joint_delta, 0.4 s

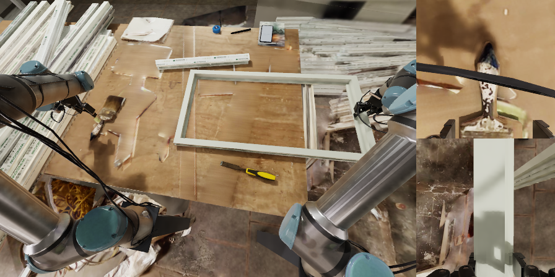R joints 58 -40 80 -130 -91 -34, 683 -633 29, 0 -1 -100, -3 100 -1, 44. L joints 120 -58 98 -130 -90 39, 470 780 114, 0 0 -100, 14 99 0, 87. Camera 73 8 859, 41 14 -90, 16 -98 -8

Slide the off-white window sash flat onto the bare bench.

R524481531483501523460 L500500500500500500501
